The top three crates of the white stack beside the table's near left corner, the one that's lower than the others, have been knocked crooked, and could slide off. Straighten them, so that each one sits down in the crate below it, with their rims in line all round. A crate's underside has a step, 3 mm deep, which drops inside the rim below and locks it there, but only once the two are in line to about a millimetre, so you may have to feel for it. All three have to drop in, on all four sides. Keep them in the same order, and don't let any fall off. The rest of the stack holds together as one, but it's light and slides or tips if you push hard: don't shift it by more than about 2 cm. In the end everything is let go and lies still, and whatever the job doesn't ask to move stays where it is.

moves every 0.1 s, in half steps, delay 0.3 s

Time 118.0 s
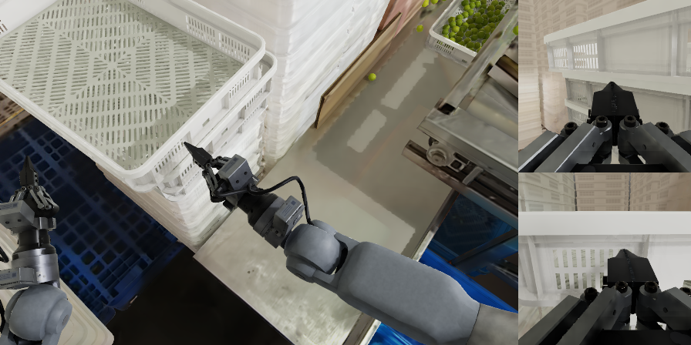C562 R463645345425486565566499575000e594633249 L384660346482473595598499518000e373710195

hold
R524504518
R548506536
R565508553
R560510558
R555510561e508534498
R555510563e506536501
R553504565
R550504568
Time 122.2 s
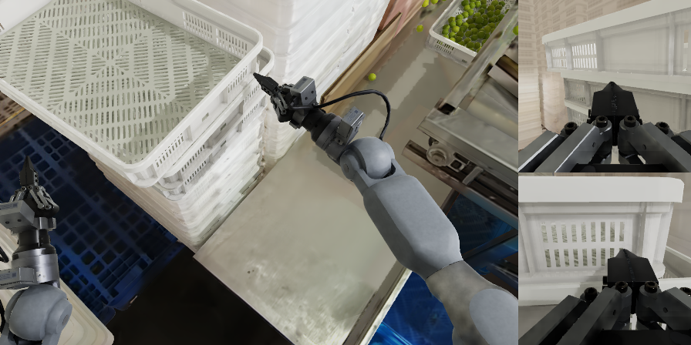C562 R494651390426487566566500575000e585651259 L384660346482473595598499518000e373710195

R470484449e524504479
R466486450e521508482
R466486450
R467490454
R472490459
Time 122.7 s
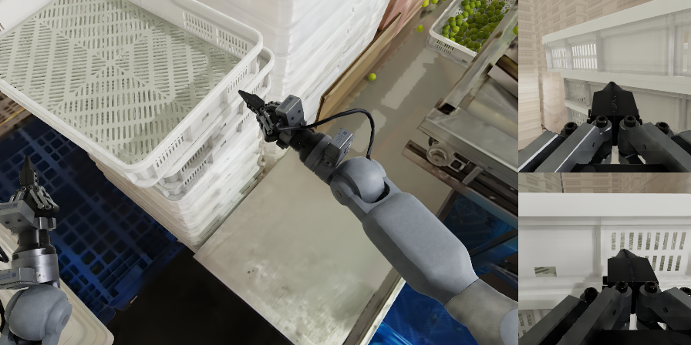C562 R486648378426487566566499575000e592649253 L384660346482473595598499518000e373710195

R479492467
R480496469
R485498476e507510493
R492496481e507512493
R498496490
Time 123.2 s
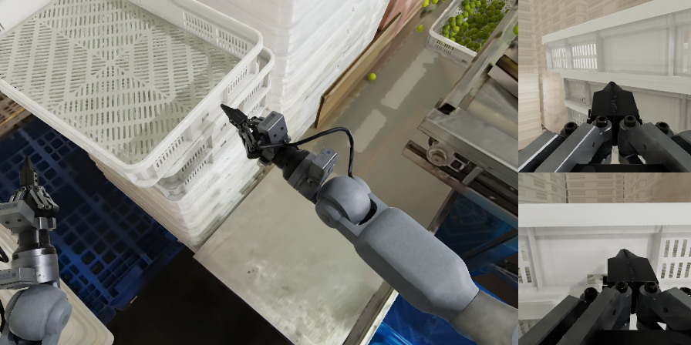C562 R477647367425487565566500576000e595649251 L384660346482473595598499518000e373710195

R497500496
R496504501
R492504500
R494502499
R497506505
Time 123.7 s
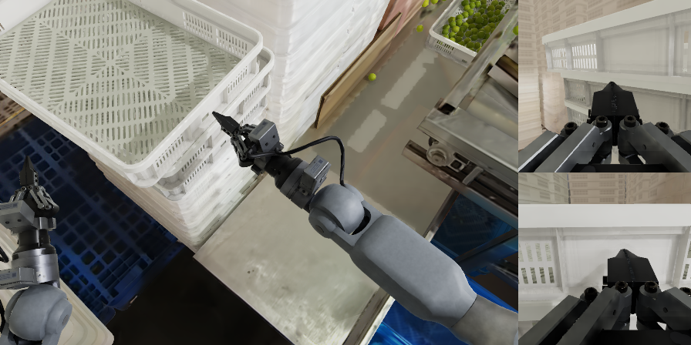C562 R474647364425487565566500575000e595651251 L384660346482473595598499518000e373710195

R493508505
R497508505
R503506504
R505504505
R505504505
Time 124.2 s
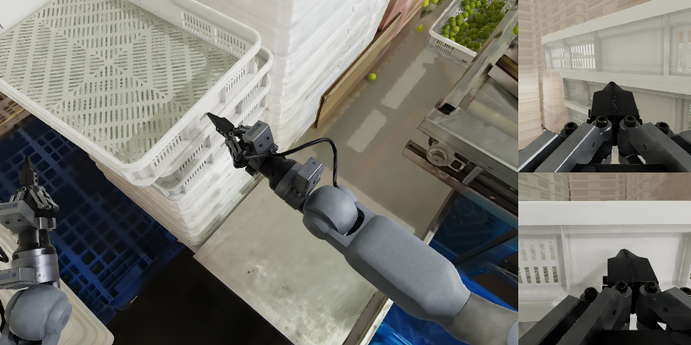C562 R472647364425486565566500576000e594651252 L384660346482473595598499518000e373710195

R505504505
R505502503
R502500502
R502500502
hold
hold
